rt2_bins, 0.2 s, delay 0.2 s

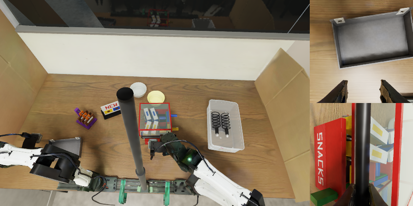R 210 -76 180, 66 37 -65, 69 4 72, 14. L 111 511 165, 41 -2 -91, 0 -100 2, 35. Camera -112 -36 1008, 54 0 -84, 3 -100 2

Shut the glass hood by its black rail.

0 128 128 129 128 128 128 255 128 128 128 128 128 128 160
